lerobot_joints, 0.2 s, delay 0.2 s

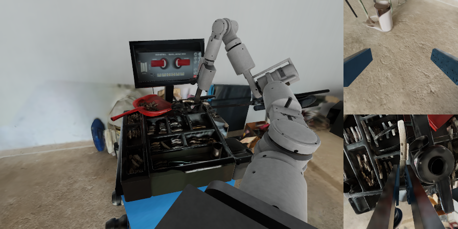R joints 8 14 45 -72 74 127 -44, 361 -704 156, 23 0 -97, 55 -82 13, 7. L joints -82 -90 106 -99 19 43 -21, 532 400 -304, 77 -2 -64, -3 -100 -1, 94. Torso joints 57. Base. Head -54 29. Camera 29 -41 468, 52 -71 -47, -81 -59 0
{"right_j1.pos": 7.9, "right_j2.pos": 14.3, "right_j3.pos": 45.4, "right_j4.pos": -71.9, "right_j5.pos": 73.8, "right_j6.pos": 127.4, "right_j7.pos": -44.5, "right_grip.pos": 7, "left_j1.pos": -81.6, "left_j2.pos": -90.3, "left_j3.pos": 106.1, "left_j4.pos": -98.7, "left_j5.pos": 19.2, "left_j6.pos": 42.8, "left_j7.pos": -21.3, "left_grip.pos": 100, "t1.pos": 57.1, "forward.pos": 0.0, "left.pos": 0.0, "turn_left.pos": 0.0, "pan.pos": -54.3, "tilt.pos": 28.6}

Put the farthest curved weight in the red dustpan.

{"right_j1.pos": 6.4, "right_j2.pos": 21.2, "right_j3.pos": 49.1, "right_j4.pos": -66.4, "right_j5.pos": 63.3, "right_j6.pos": 125.2, "right_j7.pos": -34.4, "right_grip.pos": 0, "left_j1.pos": -81.6, "left_j2.pos": -90.3, "left_j3.pos": 106.1, "left_j4.pos": -98.7, "left_j5.pos": 19.2, "left_j6.pos": 42.8, "left_j7.pos": -21.3, "left_grip.pos": 100, "t1.pos": 57.1, "forward.pos": 0.0, "left.pos": 0.0, "turn_left.pos": -0.3, "pan.pos": -54.2, "tilt.pos": 28.6}
